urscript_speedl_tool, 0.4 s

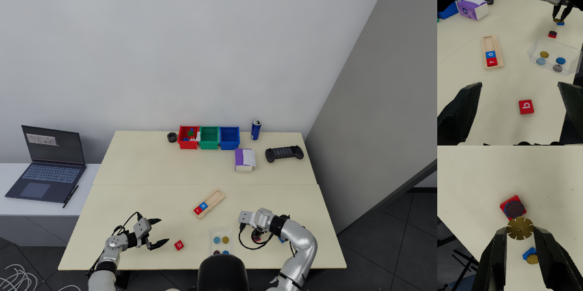R 168 953 340, 1 100 4, 37 -4 93, 27. L -219 865 312, 79 42 45, 51 -2 -86, 83. Camera 1029, 0 76 65, 100 0 0

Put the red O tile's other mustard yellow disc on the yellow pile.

speedl(in_tool([0.001, -0.003, 0.000, -0.01, 0.00, 0.00]), a=5) # right
rq_move(187) # right
speedl(in_tool([0.000, 0.000, 0.000, 0.00, 0.00, 0.00]), a=5) # left
rq_move(0) # left
